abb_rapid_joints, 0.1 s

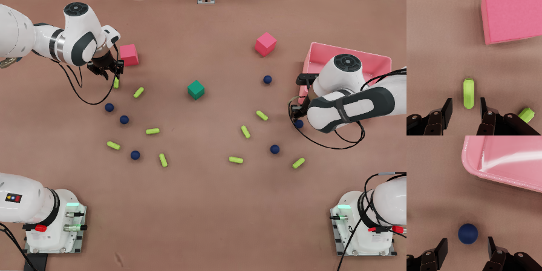R joints 9 0 18 -160 4 159 23, 335 -361 62, -1 0 -100, 2 -100 0, 60. L joints -9 21 -7 -128 5 148 -22, 524 387 56, 0 0 -100, 5 -100 0, 42. Camera -107 9 1032, 36 1 -93, 1 -100 0
T_ROB_R: MoveAbsJ [8.5,-0.4,17.9,-160.5,3.7,159.5,22.6], vmax, fine, tool0;
T_ROB_R: g_MoveTo 59.5;
T_ROB_L: MoveAbsJ [-8.6,21.5,-7.2,-128.2,5.5,148.3,-22.4], vmax, fine, tool0;
T_ROB_L: g_MoveTo 42.3;

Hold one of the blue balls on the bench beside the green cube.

T_ROB_R: MoveAbsJ [8.4,0.8,17.7,-160.4,2.7,160.6,23.3], vmax, fine, tool0;
T_ROB_R: g_MoveTo 59.9;
T_ROB_L: g_MoveTo 42.2;
